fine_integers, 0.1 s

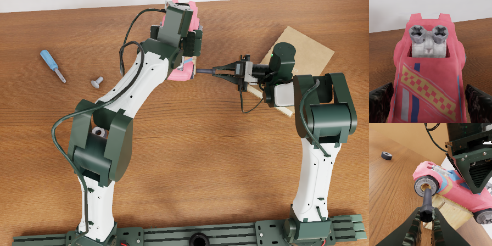R 446 -75 99, 15 99 -4, 87 -11 48, 18. L 541 29 142, 71 -12 -70, -17 -98 -1, 90. Camera 16 28 886, 33 -1 -94, -5 -100 -1
44631,-7543,9928,-10904,-15619,-16380,1775,54129,2858,14230,28303,-2531,11978,8982

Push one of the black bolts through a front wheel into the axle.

44631,-7543,9928,-10904,-15619,-16380,412,53969,2765,13648,28385,-2520,11625,7715
